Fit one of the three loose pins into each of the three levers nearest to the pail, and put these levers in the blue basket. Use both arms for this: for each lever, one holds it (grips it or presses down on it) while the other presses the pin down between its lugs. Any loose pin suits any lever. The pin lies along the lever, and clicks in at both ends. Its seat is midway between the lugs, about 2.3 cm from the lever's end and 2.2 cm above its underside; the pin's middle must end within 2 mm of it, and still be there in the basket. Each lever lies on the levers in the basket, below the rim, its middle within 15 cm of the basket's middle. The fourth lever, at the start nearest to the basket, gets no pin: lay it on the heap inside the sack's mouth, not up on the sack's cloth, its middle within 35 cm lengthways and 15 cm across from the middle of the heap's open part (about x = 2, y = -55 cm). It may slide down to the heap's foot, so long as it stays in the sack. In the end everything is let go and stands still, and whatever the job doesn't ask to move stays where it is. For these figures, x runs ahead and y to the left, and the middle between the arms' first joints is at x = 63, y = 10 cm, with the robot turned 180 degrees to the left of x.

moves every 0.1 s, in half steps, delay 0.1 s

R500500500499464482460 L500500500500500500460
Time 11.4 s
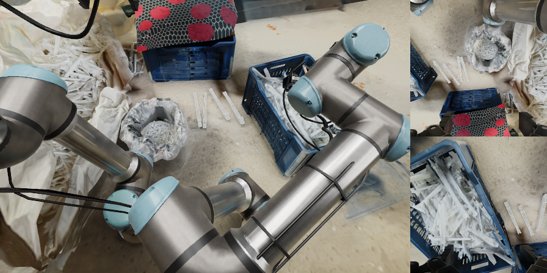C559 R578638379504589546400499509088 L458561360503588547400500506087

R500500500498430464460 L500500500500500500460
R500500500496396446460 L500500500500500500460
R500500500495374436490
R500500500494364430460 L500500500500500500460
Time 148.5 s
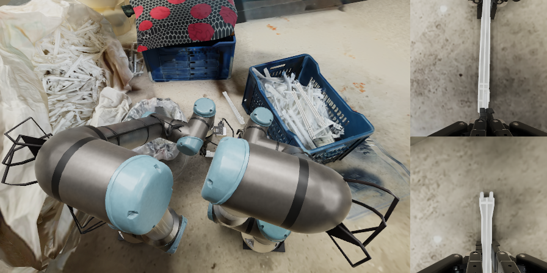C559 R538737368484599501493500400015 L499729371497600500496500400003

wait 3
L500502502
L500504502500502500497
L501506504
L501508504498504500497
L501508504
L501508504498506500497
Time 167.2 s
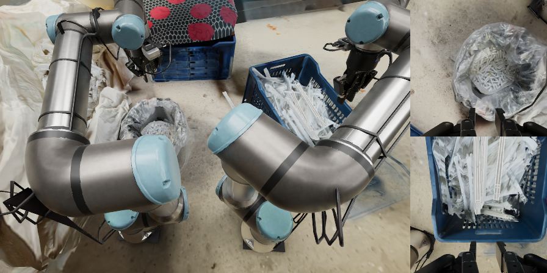C559 R614642371509597477594499533030 L450654409499600501421500439030

hold
L506504511
L524514542500504500500
L551530590500508500500
L591554644500514500500
L636588691500520500500
L620578661500516500500
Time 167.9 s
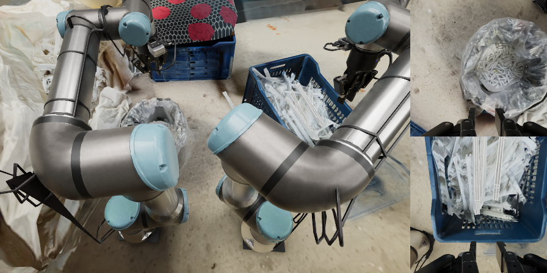C559 R614642371509597477594499533030 L455658418499600500419500441030

L660610681500520498500
L625586630500514498500
L669624649500518498500
L715662657500520500500
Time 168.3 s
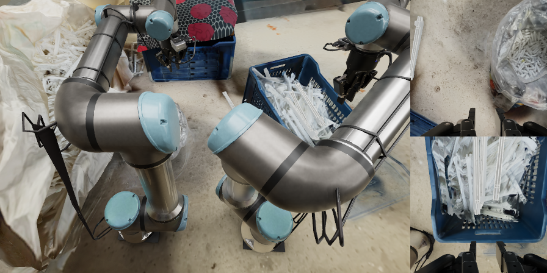C559 R614643371509597477594499533030 L471669439500600500415500447030

L683640626500518500500
L721672623500520500500
L665632584500514500500
L693658577500516500500
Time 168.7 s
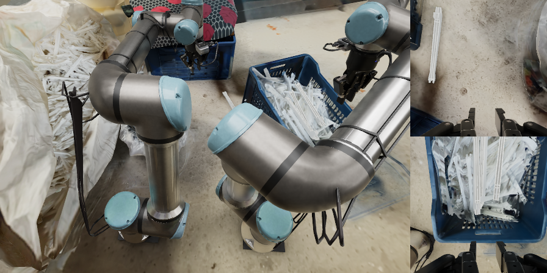C559 R614643371509597477594499533030 L494687455500600500411500454030

L702672563500516500500
L665640546500514500500
L657636535500512500500
L622608521500510500500
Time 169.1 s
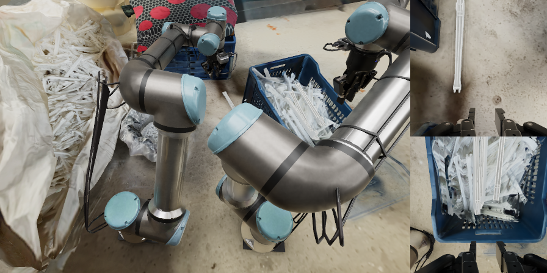C559 R614643371509597477594499533030 L515705464500600500408500460030

L586576513500506500500
L556548506
L531526503
L516512501
